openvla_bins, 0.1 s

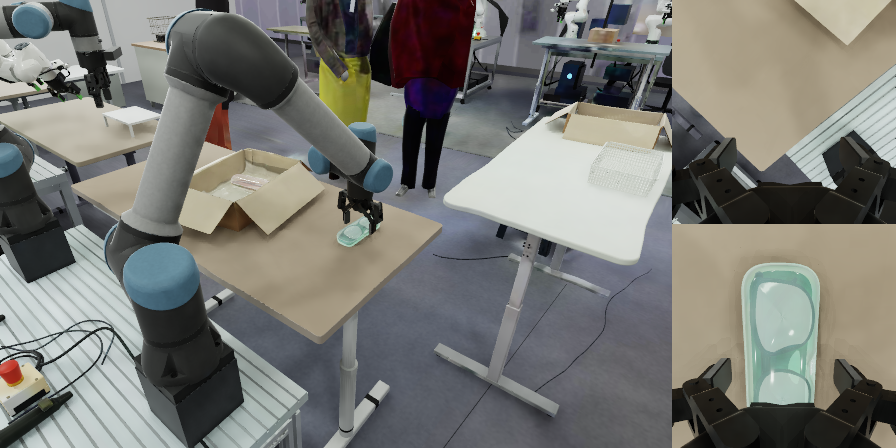R 68 7 1219, 0 86 52, 76 33 -56, 85. L -740 -391 1325, -1 85 53, 17 53 -83, 85. Camera 664, 0 -86 -52

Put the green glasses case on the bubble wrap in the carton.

128 128 128 128 128 128 254 128 128 128 128 128 128 255
